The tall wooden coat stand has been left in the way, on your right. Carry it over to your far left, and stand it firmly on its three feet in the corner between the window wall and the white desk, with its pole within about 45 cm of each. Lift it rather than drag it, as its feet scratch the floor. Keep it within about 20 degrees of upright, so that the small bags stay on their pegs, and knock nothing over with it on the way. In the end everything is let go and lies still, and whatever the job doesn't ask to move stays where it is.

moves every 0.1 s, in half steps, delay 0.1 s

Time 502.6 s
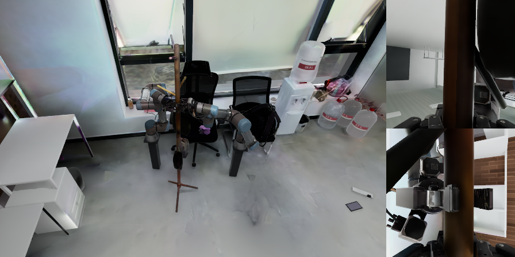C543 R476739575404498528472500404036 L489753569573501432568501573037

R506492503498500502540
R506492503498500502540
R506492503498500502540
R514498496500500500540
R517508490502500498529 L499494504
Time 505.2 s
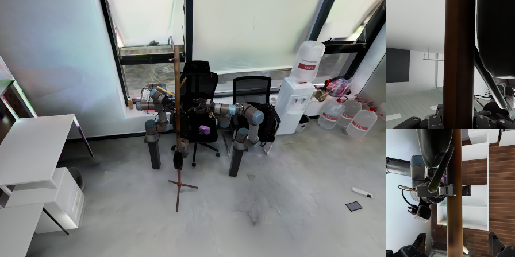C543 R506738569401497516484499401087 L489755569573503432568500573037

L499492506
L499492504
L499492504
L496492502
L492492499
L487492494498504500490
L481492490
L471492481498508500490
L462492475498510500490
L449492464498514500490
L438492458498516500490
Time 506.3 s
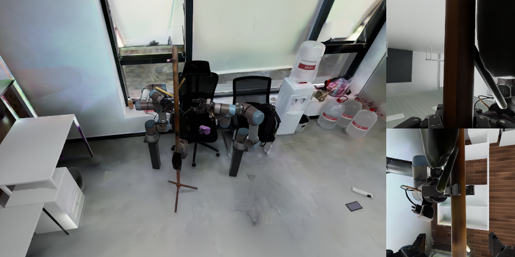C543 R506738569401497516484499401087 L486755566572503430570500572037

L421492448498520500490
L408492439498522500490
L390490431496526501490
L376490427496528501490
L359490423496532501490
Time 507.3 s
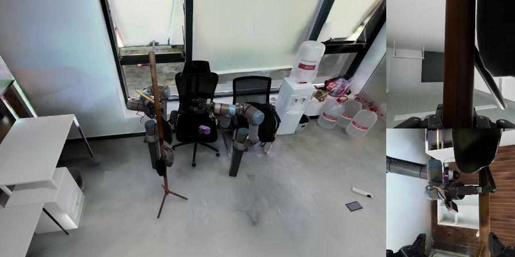C543 R506738569401497516484499401087 L450755545549503413587500549037

L273490442498546500490
L266490449498548500490
L259490462498548500490
L257490473496548502490
L254490487496548502490
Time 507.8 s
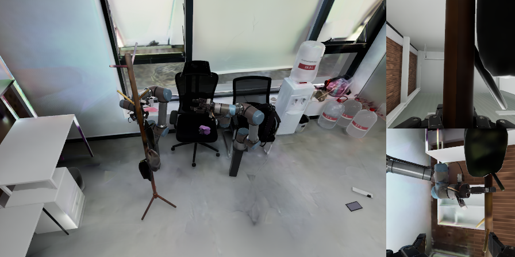C543 R506738569401497516484499401087 L416755535527503404596500527037

L254490499496548502490
L256490513496548502490
L255490523498548502490
L257490537498548502490
L258490547498548502490
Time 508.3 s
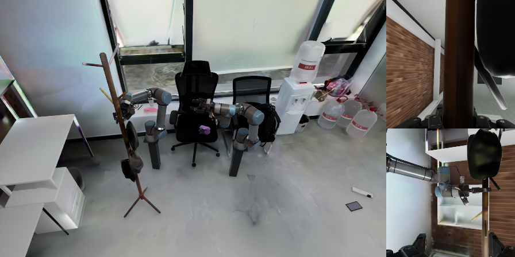C543 R506738569401497516484499401087 L379755534502503400600500502037

L262490561498548502490
L265490572498548502490
L271490586498548502490
L274490595498548502490
L280490609498546502490
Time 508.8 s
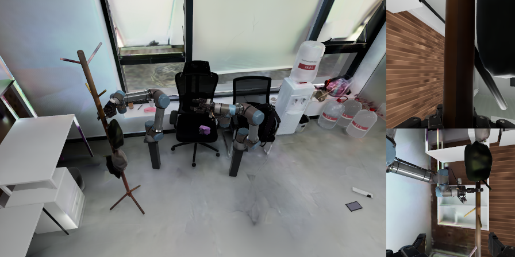C543 R506738569401497516484499401087 L343755543477503403597500477037

L283490619498546502490
L291488630498546502490
L298488639498548502490
L305488650499548504490
L312490657499548504490
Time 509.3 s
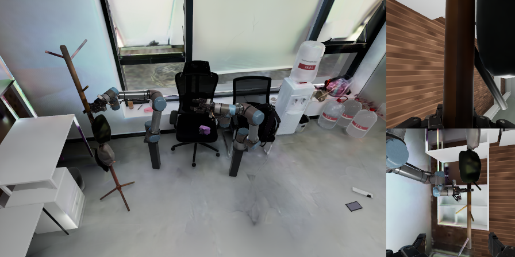C543 R506738569401497516484499401087 L310755560454503411589500454037

L320490668501548504490
L329490677501548504490
L338490686501546504490
L347490693500546502490
L358490702500546502490
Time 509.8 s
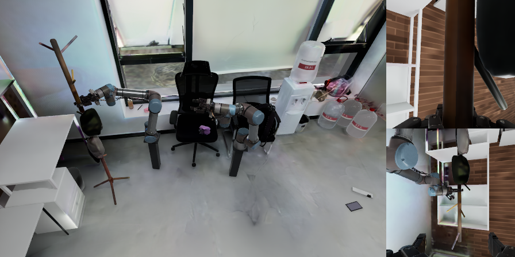C543 R506738569401497516484499401087 L285755582436502423577501436037

L367490707500546502490
L378490713500546502490
L387490720501548504490
L400490725501548504490
L410490729501548504490
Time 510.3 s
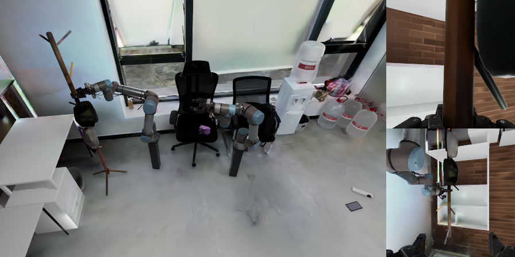C543 R506738569401497516484499401087 L263755612419503441559501419037

L423488734501546504490
L434488736501546504490
L448490739500546502490
L458490739500546502490
L472490736500544502490
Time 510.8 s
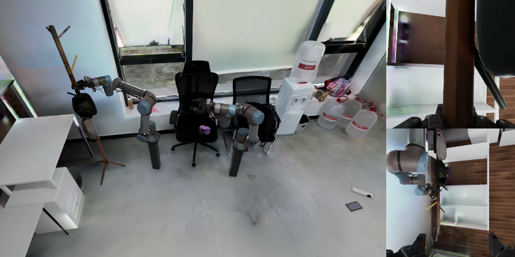C543 R506738569401497516484499401087 L250755647407502462538501407037

L481490730500544502490
L492490721502542502490
L501490712502540504490
L509490698502538504490
L516490686502534504490
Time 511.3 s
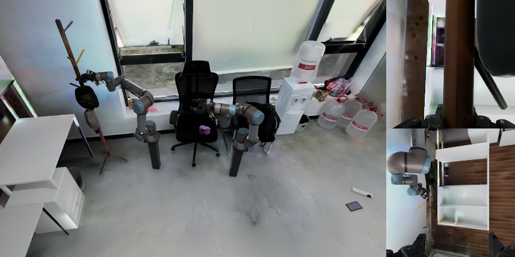C543 R506738569401497516484499401087 L246755685401502486514501401037

L521488667502532504490
L524488652502528502490
L525490632502526502490
L525490616502522502490
L525490598502520502490
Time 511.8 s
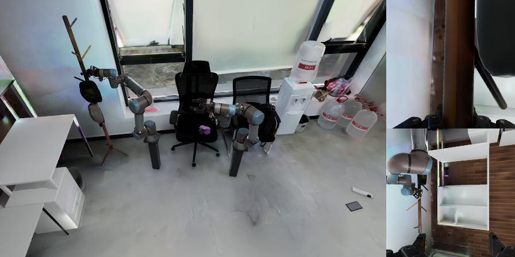C543 R506738569401497516484499401087 L248755708400502501499501400037

L523490584500516502490
L521490566502514502490
L517490552502510502490
L515490536502508502490
L511490527502506502490
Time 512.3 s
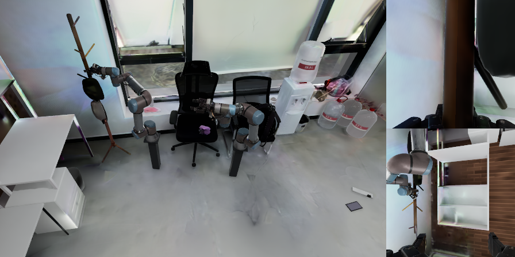C543 R506738569401497516484499401087 L250755722401502510490501400037

L508490517
L507490509
L507490505
L504490501
L504490499
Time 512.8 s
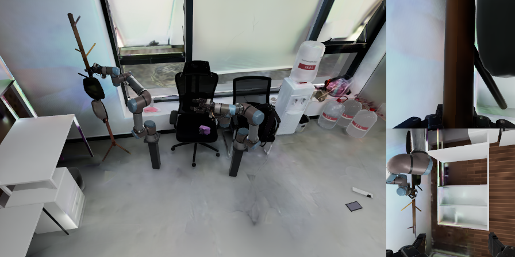C543 R506738569401497516484499401087 L251755725401502512488501401037

L504490498
L504490498
L504490498
L504490498
L504490498
L504490498
L504490498
L504490498
L504490498
L504490498
L504496498
L504502498
L504512498
L504522498
L504524498
L505524495
L505522495
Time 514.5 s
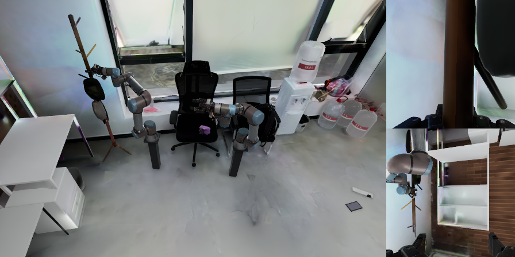C543 R506738569401497516484499401087 L251758726401502512488501401037

L505520495
L505518495
L505516495
L505512495
L505510495
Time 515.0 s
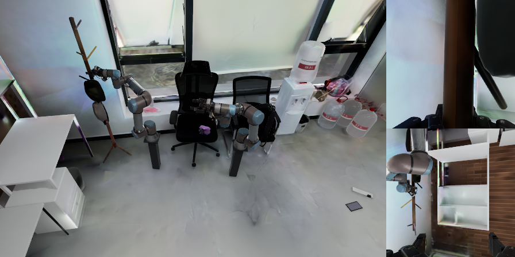C543 R506738569401497516484499401087 L251763726401502512488501401037

L505508495
L505508495
L505506495
L505504495
L505502495
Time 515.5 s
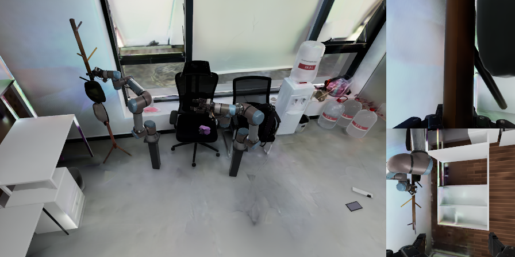C543 R506738569401497516484499401087 L251766726401502512488501401037

L505500495
L505500495
L505500495
L505498495
L505498495
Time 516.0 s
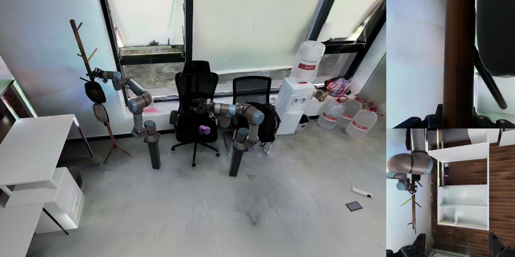C543 R506738569401497516484499401087 L251767726401502512488501401037

L505498495
L505498495
L505498495
L505498495
L506500497
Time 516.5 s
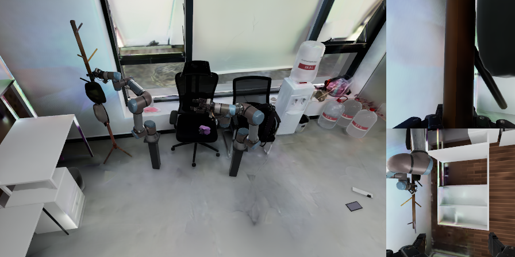C543 R506738569401497516484499401087 L251768725401502512488501401037

L504502498
L504504498
L502506500
L502506500
L500506502
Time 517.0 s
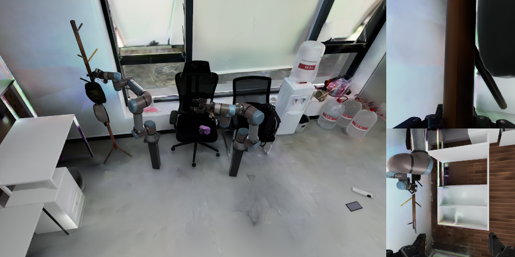C543 R506738569401497516484499401087 L252768725401501512488502401037

L500506502
L500506502
L500506502
L500506502
L500506502
L500506502
L500506502
L500506502
L498506502
L498506502
L501506504498500498540
L501506504498500498540
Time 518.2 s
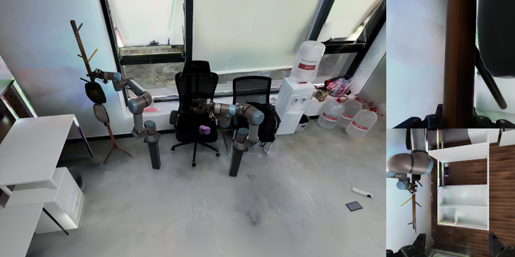C543 R506738569401497516484499401087 L252768725401500512488502401037

L501506504498500498540
L502506504498500498540
L510504501500500500540
L520502499500500500532
L540502495500504500517
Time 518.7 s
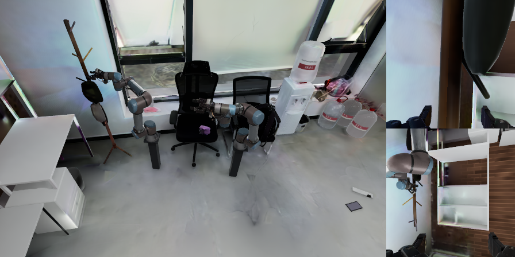C543 R506738569401497516484499401087 L252769725401501512488502401074

L558500493500506500511
L583500487500510500509
L603500485500512500500
L624500478500514500500
L640502474500516500500
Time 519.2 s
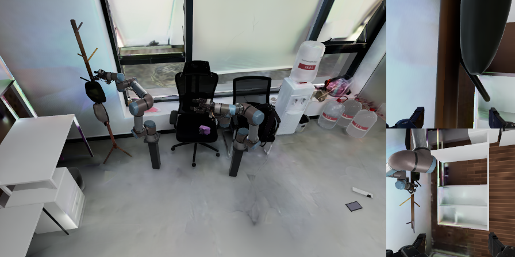C543 R506738569401497516484499401087 L262768724401501516484502401088

L636502473500516500500
L628502474500516500500
L602504477500514500500
L580504482500510500500
L551502487500508500500
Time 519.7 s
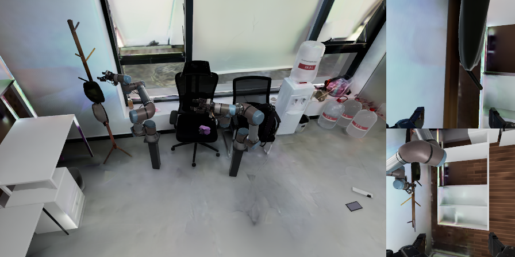C543 R506738569401497516484499401087 L281768720403501523477502403088

L531502492
L516502496
L508502497
L504502499
hold
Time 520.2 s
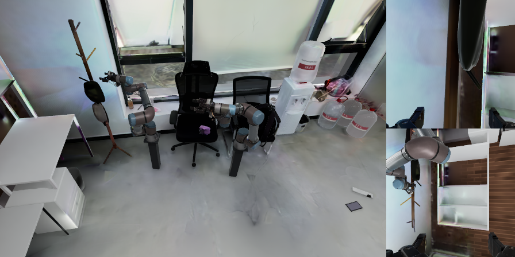C543 R506738569401497516484499401087 L286768719403501526474502403088

hold
hold
hold
hold
hold
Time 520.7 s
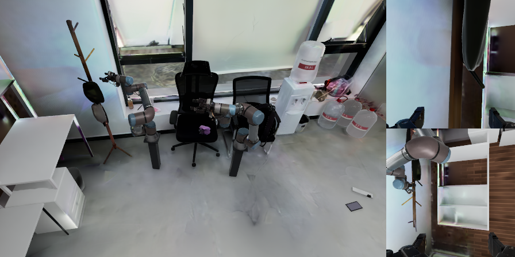C543 R506738569401497516484499401087 L286769719404501526474502404088

hold
hold
hold
hold
hold
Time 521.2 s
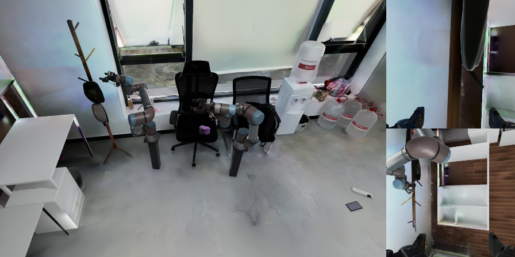C543 R506738569401497516484499401087 L286769719404501526474502404088

hold
hold
hold
hold
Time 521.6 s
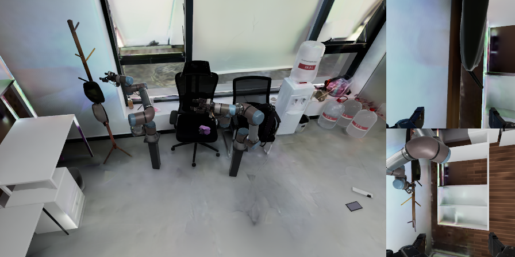C543 R506738569401497516484499401087 L286769719404501526474502404088

hold
hold
hold
hold
hold
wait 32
done
